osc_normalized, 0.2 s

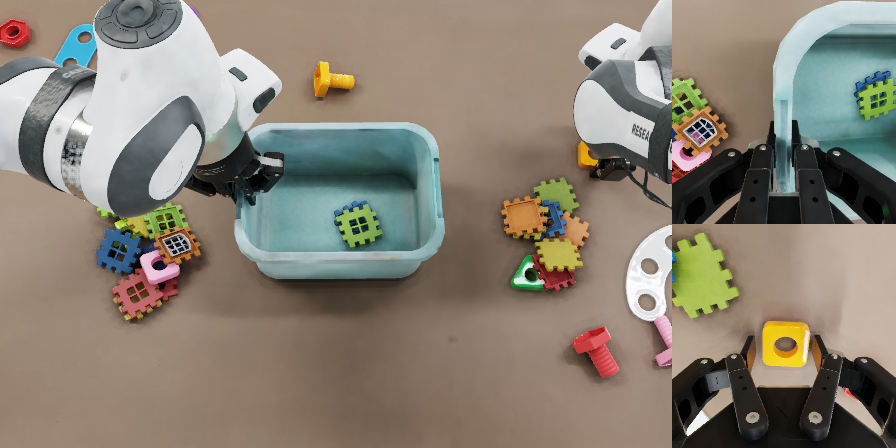R 626 -359 9, -1 -2 -100, 100 -2 0, 59. L 489 130 101, 1 -12 -99, 7 -99 12, 14. Camera 150 0 856, 38 2 -93, 6 -100 1

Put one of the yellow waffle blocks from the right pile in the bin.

[0.000, 0.000, 0.000, 0.000, 0.000, 0.000, -0.34, 0.000, 0.000, 0.000, 0.000, 0.000, 0.000, 1.00]
